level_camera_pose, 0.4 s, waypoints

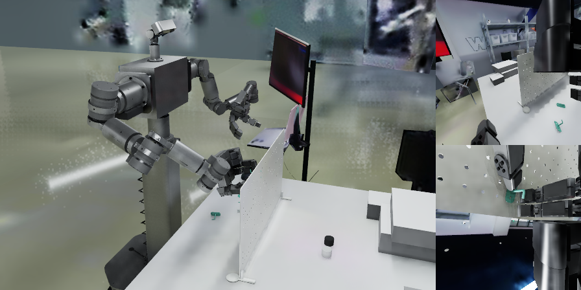R 152 692 1581, 97 -14 -19, -7 58 -81, 22, tips -109 -54 140, -106 -75 138, -83 -92 138, -51 -80 42, -35 -101 42. L 196 675 2187, 87 39 -31, -19 -32 -93, 168, tips -105 4 160, -204 187 112, -182 211 113, -47 84 41, -29 104 40. Camera 1015, 0 34 94, 100 0 0
R538673645597486481493558419022t500500500i500500500m500500500r500500500l500500500 L549669797587539469481468407168t500500500i500500500m500500500r500500500l500500500

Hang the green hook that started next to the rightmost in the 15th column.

R520676653598490482491556418034t501505504i491490505m490489506 Lr500500499l500500499
